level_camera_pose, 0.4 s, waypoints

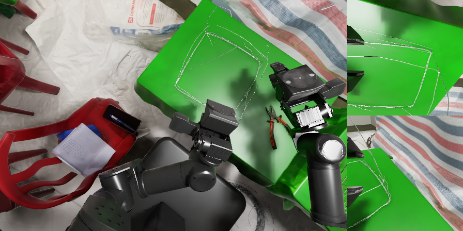R 342 715 227, -17 60 78, 29 79 -54, 40. L 122 757 97, 6 82 57, 35 -55 76, 39. Camera 872, 0 99 10, 100 0 0
R586679307483560578529579446040 L530689274506582557535445576039

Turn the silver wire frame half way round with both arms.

R583681306476567570556568454040 L530689274506581558535444575040
